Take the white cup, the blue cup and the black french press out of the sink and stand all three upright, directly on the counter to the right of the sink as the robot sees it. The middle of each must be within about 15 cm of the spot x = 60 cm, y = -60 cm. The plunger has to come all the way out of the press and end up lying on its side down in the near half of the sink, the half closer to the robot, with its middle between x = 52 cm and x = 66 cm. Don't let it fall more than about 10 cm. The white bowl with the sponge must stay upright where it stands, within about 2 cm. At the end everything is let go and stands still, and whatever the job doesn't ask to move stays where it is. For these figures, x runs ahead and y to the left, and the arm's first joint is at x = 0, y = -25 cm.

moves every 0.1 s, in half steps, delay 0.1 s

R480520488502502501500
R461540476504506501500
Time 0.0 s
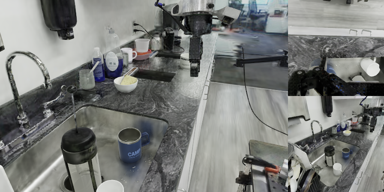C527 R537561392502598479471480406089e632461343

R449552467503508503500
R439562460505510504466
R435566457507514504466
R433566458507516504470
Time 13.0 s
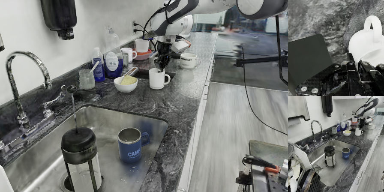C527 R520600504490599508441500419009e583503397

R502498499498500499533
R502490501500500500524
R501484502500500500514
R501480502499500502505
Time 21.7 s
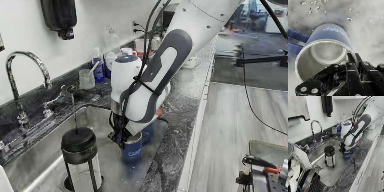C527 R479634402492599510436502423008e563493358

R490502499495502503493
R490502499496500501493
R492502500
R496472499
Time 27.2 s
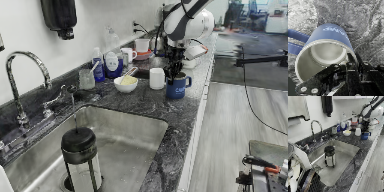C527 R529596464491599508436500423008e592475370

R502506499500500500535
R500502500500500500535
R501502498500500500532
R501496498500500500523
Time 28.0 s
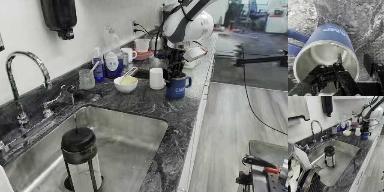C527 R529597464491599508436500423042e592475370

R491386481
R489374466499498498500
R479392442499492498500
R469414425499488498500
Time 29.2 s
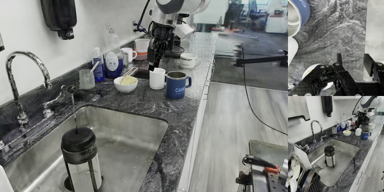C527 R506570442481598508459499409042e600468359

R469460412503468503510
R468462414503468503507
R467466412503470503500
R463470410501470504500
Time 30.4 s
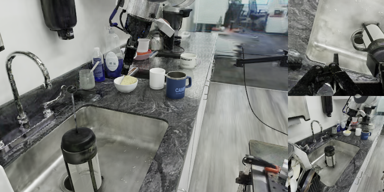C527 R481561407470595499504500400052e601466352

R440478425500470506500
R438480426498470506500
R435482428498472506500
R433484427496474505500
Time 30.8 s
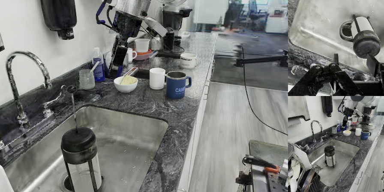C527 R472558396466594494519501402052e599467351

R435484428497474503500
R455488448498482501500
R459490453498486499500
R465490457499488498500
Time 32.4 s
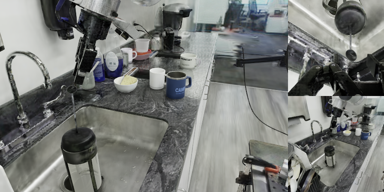C527 R454556377463592487535501406052e589471350

R505494491
R505494491
R507494491
R504494493
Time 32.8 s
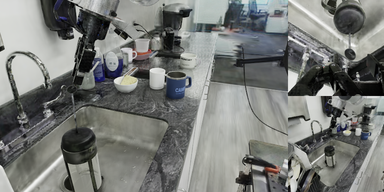C527 R454556376464592487535500406052e589471350

R504496499
R503500503
R505502505
R503502505
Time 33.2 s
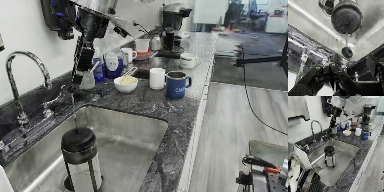C527 R454555375465593487534499406052e589471350

hold
hold
hold
hold
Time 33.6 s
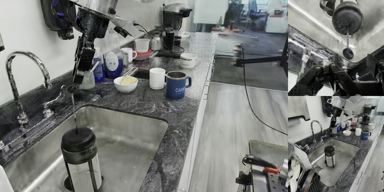C527 R454555376466593487534500406052e588471350

R488516497
R479530494
R469544493
R459550492
R458550494
R460546495
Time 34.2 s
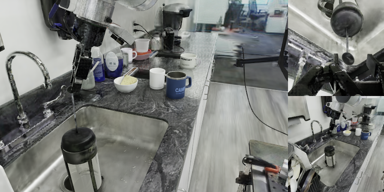C527 R451562374468594487535499406052e584473350

R466534496500502506460
R471524498500502506460
R478510498500502506460
R482502497498500506462
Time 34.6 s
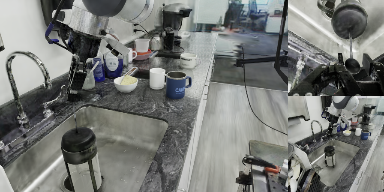C527 R449568374468594488534499406029e581475350

R486496498498500506472
R488496499498500506476
R488496499498500506476
R488496499498500506476
R488496499498500506490
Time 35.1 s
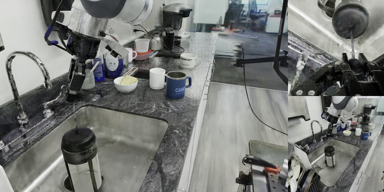C527 R448568374467594488534500406025e580476350

R490496499
R496484501
R501472502
R503460503
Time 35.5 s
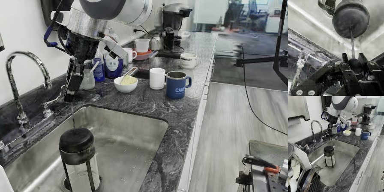C527 R447568374466593488534500406025e580476350

R504450501
R503452505494500498490
R504456507491500495490
R507466512487500494490
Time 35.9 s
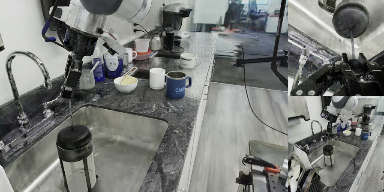C527 R446564375465593487534499406025e580476351

R504474516485498496490
R502480515484498498490
R502484515484496498490
R502486513484496498490
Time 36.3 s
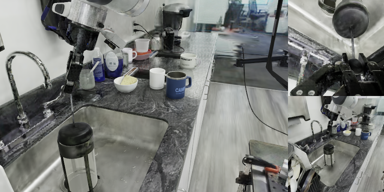C527 R446563378466592481532493406025e579477353

R502484513484496499490
R505482512485496502490
R507482510484496504490
R511480499492496506490
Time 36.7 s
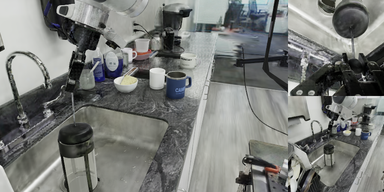C527 R446564381466591475532487406025e578478355

R512478487498496506490
R511478476505496504490
R513478470510498503490
R516478471514498502490
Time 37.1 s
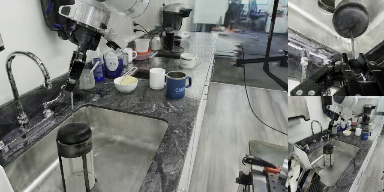C527 R445564380464590475534487407025e579478355

R520478474516498501490
R524478476518500497490
R527484479516502494490
R528490481516502494490
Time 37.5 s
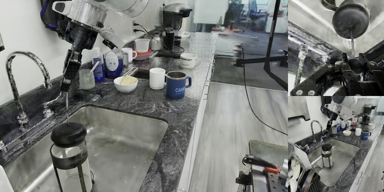C527 R444561376463591480535494407025e579477353

R528494483518504495490
R529496492514504494490
R530496496510504494490
R530496502507502496490
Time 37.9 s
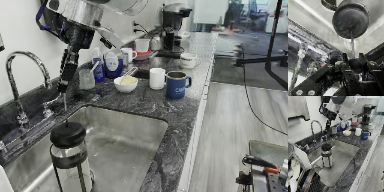C527 R444561373464592484535498406025e580476352

R529498506505502495490
R529498506505502495490
R530498504505502495490
R525498501
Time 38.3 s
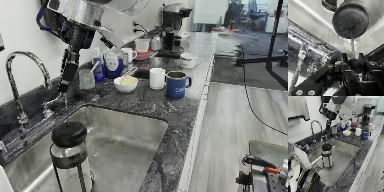C527 R445561374464592486535499406025e581476351

R520496497
R511498497
R504500499
hold
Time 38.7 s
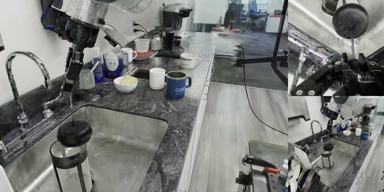C527 R448560374465593487534500406025e583474350

R495502503
R495502503
R494502500
R494502500
R494502500
R494502500
R494502500
R494502500
R494502500
R494500500
R494500500
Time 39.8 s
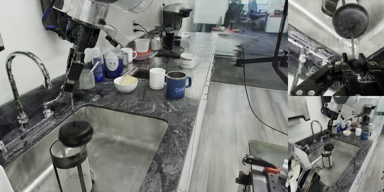C527 R448561374466593487534500406025e583474350

R494498500
R496498501
hold
hold
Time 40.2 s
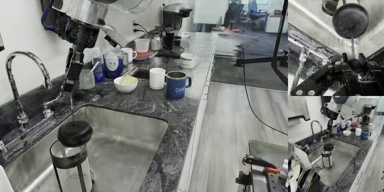C527 R447561374465593487534500406025e582474350

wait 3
R511482499
R519464499
R549462497501504498490
R582466498501508496490
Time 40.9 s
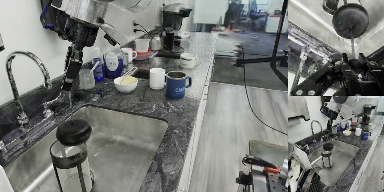C527 R447558374464593488534501406025e584473350

R599476497500510494490
R609494496501522488490
R611506496501534484490
R603518496502544480490
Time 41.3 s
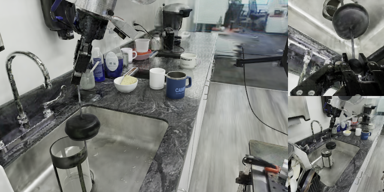C527 R456556375467594492525500403025e590470348

R595526494502548478490
R583532494500550477490
R576538495498550477490
R567542498496552476490
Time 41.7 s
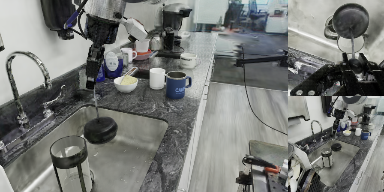C527 R464559375474597499504500400025e594468347

R560546501496552476490
R549550502496552476490
R539554501494552476490
R529558502493552475490
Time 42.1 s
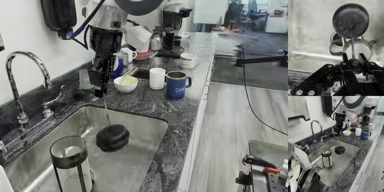C527 R471567375486599503475499403025e592469347

R522558502493552475490
R513556504490552476490
R510556503490552476490
R508554500488552478490
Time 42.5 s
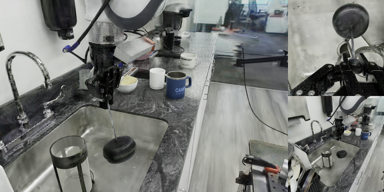C527 R473576375496600502451500413025e587472347

R507554496485554479490
R508552494481554480490
R510552493481554480490
R510550493478554481490
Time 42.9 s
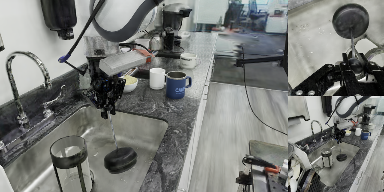C527 R474584375504600495430500429025e580476349

R513550491478554483490
R515550492478554483490
R517550490475552485490
R521548491475552487490
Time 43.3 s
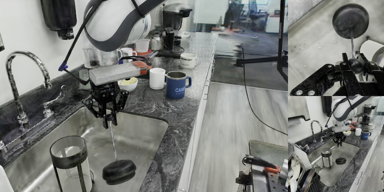C527 R475593375508599485414500450025e575480350

R521546491474554488490
R526544491474554488490
R528544489474554490490
R532544488473554492490
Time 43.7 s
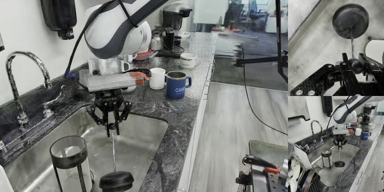C527 R476601375507596473404500473025e572483353

R537544488473554494490
R538544490473556499490
R541542489473556499490
R550552500477548500490
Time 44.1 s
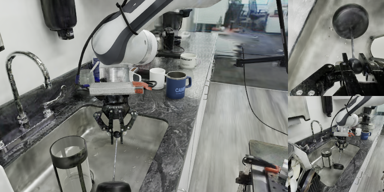C527 R479608374500592461400500499025e571484356

R556560508479542500490
R546544505485530500490
R537540525491518502490
R528536541495508503490
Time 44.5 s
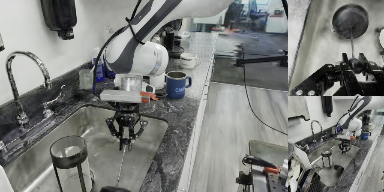C527 R485617378495590456401502516025e571485359

R519524535495504505490
R518532547497502503490
R515538556501502502490
R511536549
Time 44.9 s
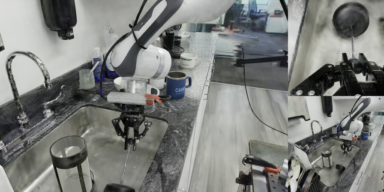C527 R488621384493590457401501517025e570487361

R513552558508500500490
R513564562515500500490
R514566560515500498490
R517576559520498495490
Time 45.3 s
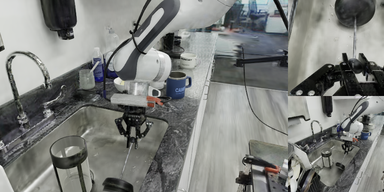C527 R489627393493592462402500518025e568490363

R515582556522498496490
R514582552523498494490
R512562537518498495490
R511554528516498496490
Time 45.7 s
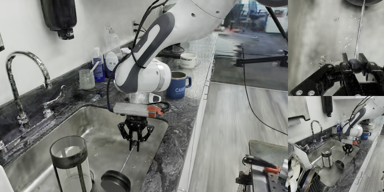C527 R490637400495596471402500518025e564495364

R509548521514498496490
R509544519511500497490
R511540520511500497490
R512536518509500496490
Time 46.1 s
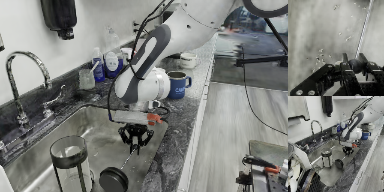C527 R490643403495597477401499517024e561499364

R512530516507500496490
R511526513507500496490
R511524513507502496490
R511524512507502496490
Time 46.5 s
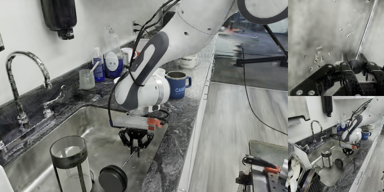C527 R490647404496598480401499516024e560501364

R513524512507502496490
R512518510505502495490
R512512508503502497490
R510508507
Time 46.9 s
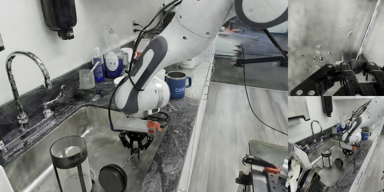C527 R490649405496598482401499516024e559502363

R511506505
R513506506
R513506506
R511504505
R510504503
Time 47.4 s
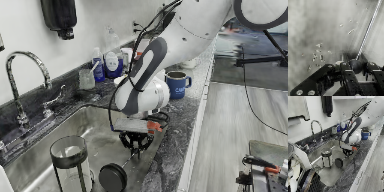C527 R491650405497598482401500517024e558503363

R506502500
R505500497
R505498497
R503498497
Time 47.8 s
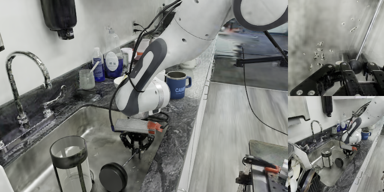C527 R491650406497598482401500517024e558503363

R503498497
R503498497
R503498497
R503498497
R502498499
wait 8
R500498500500500500527
R500498500500500500527
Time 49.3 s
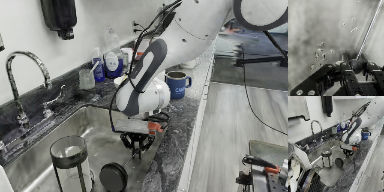C527 R492650406497598483402500517024e558503363

R500500500500500500527
R500500500500500500517
R500500500500500500508
hold
